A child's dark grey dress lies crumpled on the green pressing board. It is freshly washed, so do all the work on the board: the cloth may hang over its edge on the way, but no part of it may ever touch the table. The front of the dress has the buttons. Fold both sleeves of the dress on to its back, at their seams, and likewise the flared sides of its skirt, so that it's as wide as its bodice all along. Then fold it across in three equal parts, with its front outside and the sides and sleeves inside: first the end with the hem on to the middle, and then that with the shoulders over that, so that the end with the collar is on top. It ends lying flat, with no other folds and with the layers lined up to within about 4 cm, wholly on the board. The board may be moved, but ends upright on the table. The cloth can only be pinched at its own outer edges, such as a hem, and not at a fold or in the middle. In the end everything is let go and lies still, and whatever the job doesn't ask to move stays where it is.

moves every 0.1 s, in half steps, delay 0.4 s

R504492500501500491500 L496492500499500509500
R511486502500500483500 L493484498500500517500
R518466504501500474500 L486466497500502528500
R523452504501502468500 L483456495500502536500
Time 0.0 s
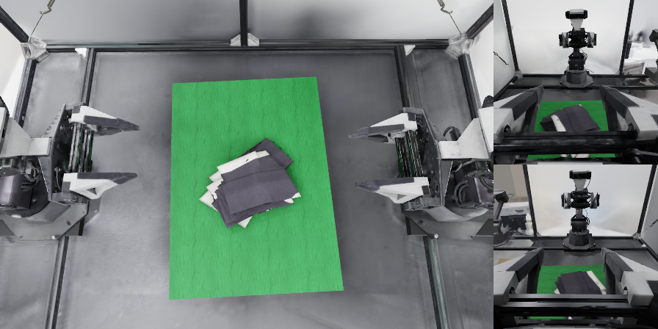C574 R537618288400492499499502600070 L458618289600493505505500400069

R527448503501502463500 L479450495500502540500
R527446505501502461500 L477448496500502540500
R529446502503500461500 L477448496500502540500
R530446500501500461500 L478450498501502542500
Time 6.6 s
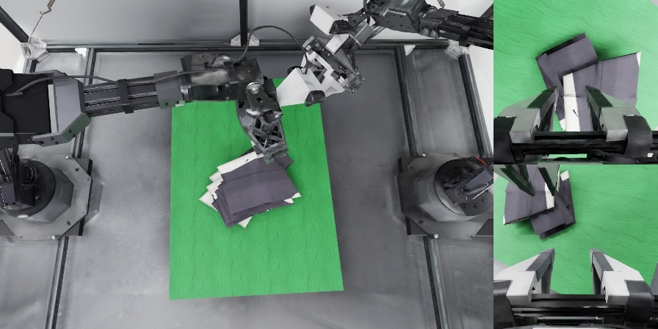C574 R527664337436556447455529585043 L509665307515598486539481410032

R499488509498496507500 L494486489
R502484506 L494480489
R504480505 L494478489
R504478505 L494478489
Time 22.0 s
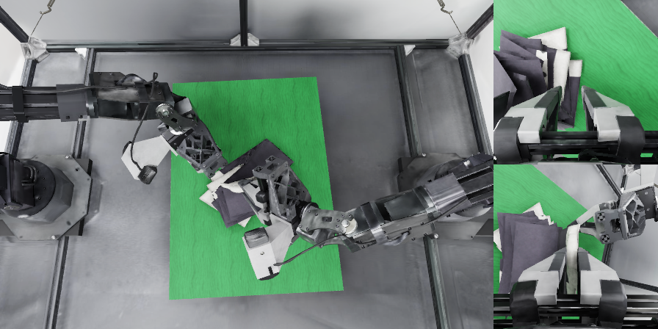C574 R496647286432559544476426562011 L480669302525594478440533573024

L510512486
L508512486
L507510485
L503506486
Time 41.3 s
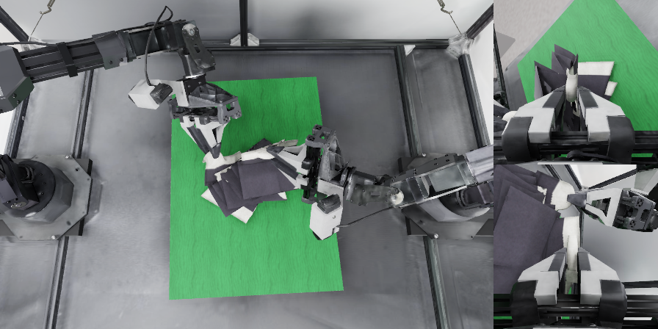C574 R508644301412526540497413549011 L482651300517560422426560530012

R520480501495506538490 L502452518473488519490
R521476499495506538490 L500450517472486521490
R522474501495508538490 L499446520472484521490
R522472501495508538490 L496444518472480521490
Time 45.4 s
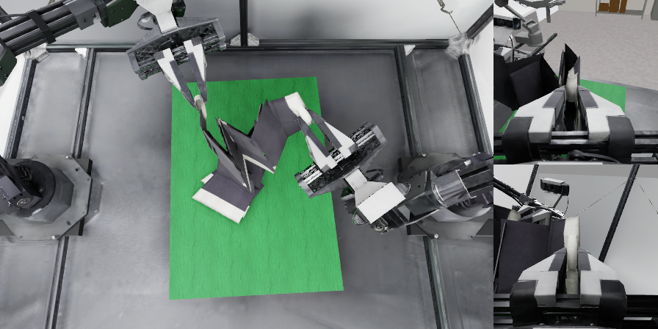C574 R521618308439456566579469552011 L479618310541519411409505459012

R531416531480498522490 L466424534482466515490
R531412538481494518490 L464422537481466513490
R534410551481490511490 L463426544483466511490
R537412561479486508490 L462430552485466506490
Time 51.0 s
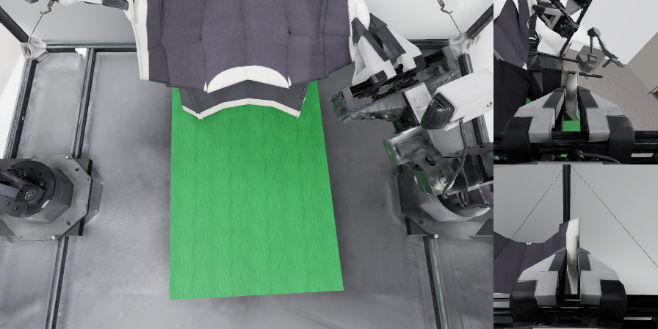C574 R536588328464478591593499536011 L462585328588515455468449420012

R501484515469522492490 L495498515477464513490
R501482519466520493490 L494498517476466509490
R503480526461512497490 L496500523474470503490
R505478530458506503490 L496500529472476500490
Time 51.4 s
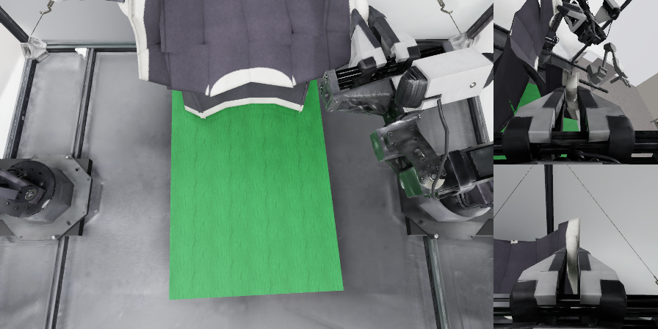C574 R536586328479492597598495521011 L461583329594520472490437423012

R504480541459498509490 L496502542466488495490
R503482548460494513490 L496500548461498493490
R500482553461490516490 L497500556459504492490
R504480556462488518490 L499498560460506491490
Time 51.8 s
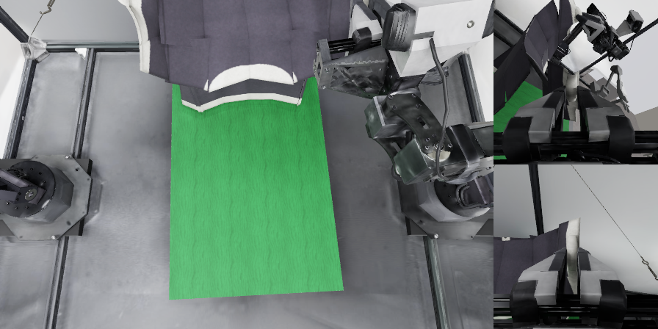C574 R536584331490514598599495511011 L460581332597521486507426433012

R505476556465488519490 L497494556466506493490
R507478549469488520490 L499494549471504496490
R506480538475490518490 L498492541478502498490
R504482528482492515490 L499494532483500500490
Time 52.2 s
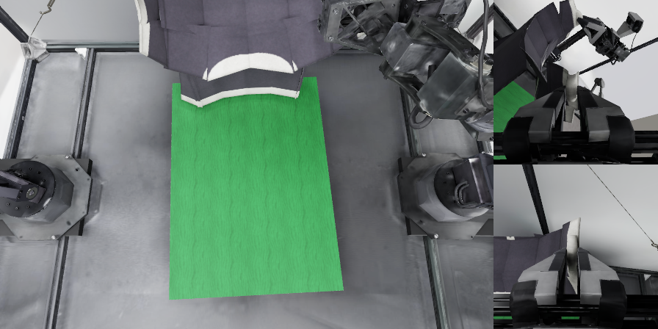C574 R535582340486537592599503513011 L460581340598514484505413452012

R501484521487494511490 L499494526487500500490
R498488518490496508490 L499494522491500499490
R497492516492496507490 L500494517491500499490
R499492515492496507490 L497496516492500501490
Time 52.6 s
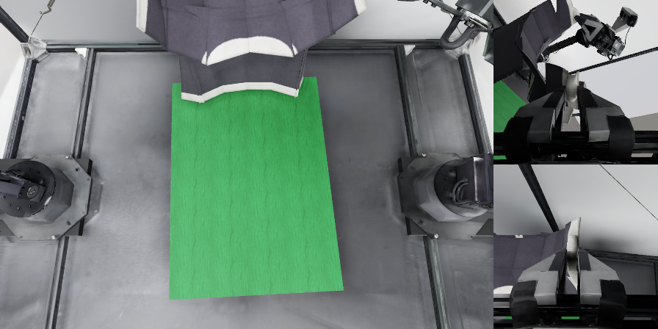C574 R536581348478552583598515516011 L460580349598509480502405467012

R499492515494496507490 L497496516492500501490
R499492513494496507490 L500496517494500500490
R497492510496496506490 L498494511
R498494505 L500496506
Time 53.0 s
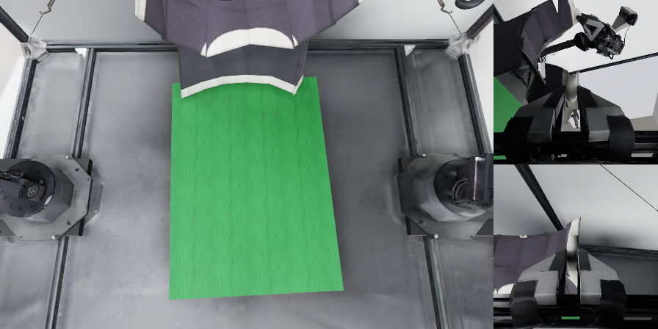C574 R536579352475556579597521516011 L460580352598507480502404474012

R498492501 L499496503
R499494498
R501494497
R501494497
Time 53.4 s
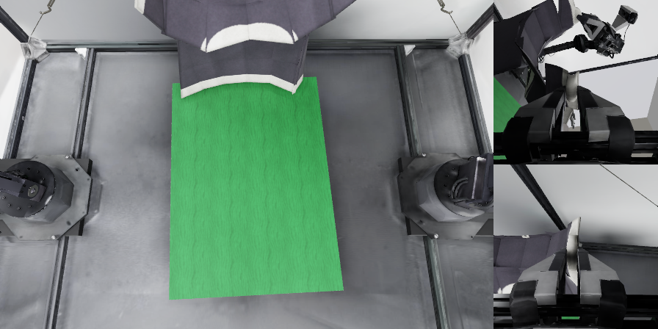C574 R535579354473559576596524515011 L460579355598507480502403477012

R502494499
R502496499
R504496499
R504496499
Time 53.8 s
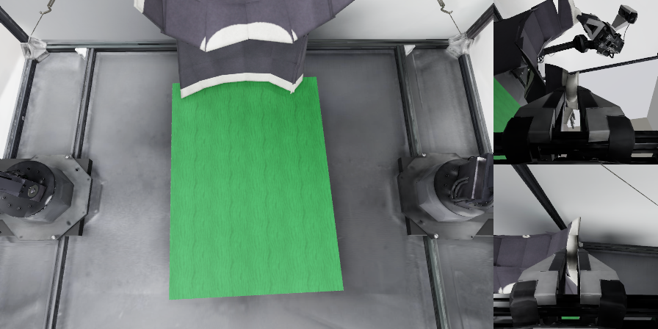C574 R535579354473559576596525516011 L460579355598507480502403477012

R504498499
hold
hold
hold
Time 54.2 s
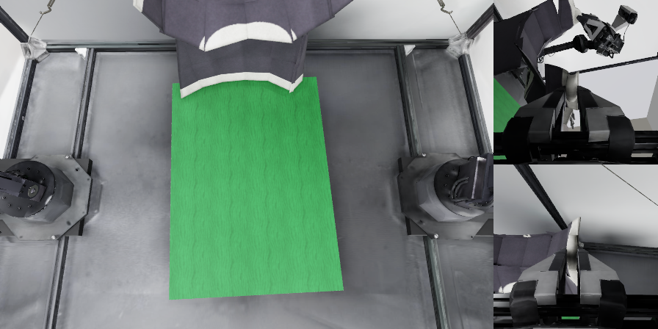C574 R535579354472558576595525517011 L459579355598507480502403477012

hold
hold
hold
hold
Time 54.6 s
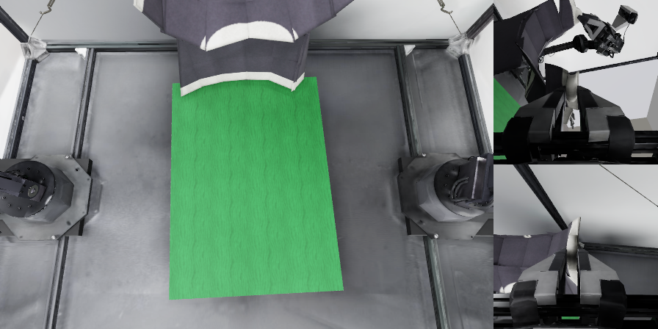C574 R535578354471558576595525517011 L459579355598507480502403477012

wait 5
R499512481491500499490 L501512478491498505490
R501524461484500497490 L502528459484498508490
R503520437478500498490 L502524431478498510490
R500512419475498496490 L507518414476500511490
R500500419478498498490 L509510414478500510490
R496506420476498498490 L509522416477502513490
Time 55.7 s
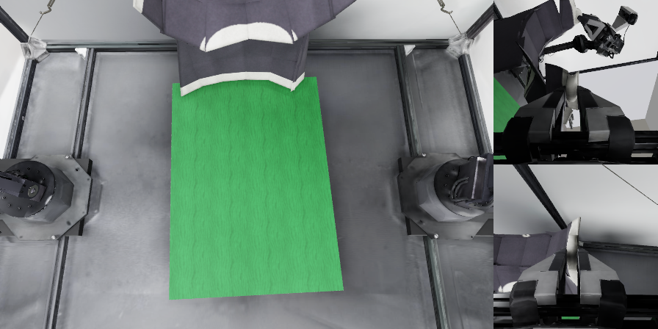C574 R536579353472560575596525515011 L459580354598508480503402480012

R495520423473498495490 L506536419473502514490
R492520439477498496490 L504536437479502512490
R494542460477500496490 L505556456479502512490
R494560477475500496490 L504578475475502513490
